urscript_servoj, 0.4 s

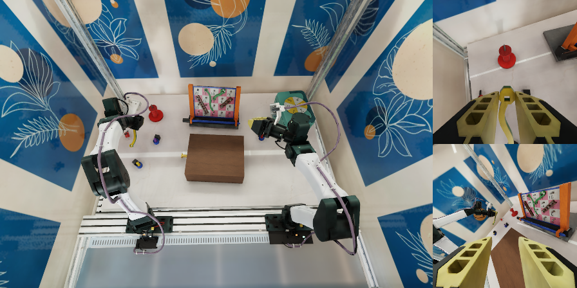R joints 6 70 47 13 -51 30, 339 -140 303, 54 83 -11, 62 -49 -61, 39. L joints 16 101 78 -28 18 29, 463 384 170, 67 -12 -73, -27 -96 -9, 23. Camera -146 7 973, 50 0 -87, -2 -100 -1
servoj([0.1073, 1.2154, 0.8194, 0.2319, -0.8919, 0.5315]) # right
rq_move(148) # right
servoj([0.2867, 1.7587, 1.3691, -0.4820, 0.3114, 0.5005]) # left
rq_move(193) # left

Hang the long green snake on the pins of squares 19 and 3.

servoj([0.1887, 1.1947, 0.7179, 0.4702, -1.0706, 0.6950]) # right
rq_move(149) # right
servoj([0.1936, 1.6296, 1.3067, -0.2364, 0.4167, 0.3065]) # left
rq_move(255) # left
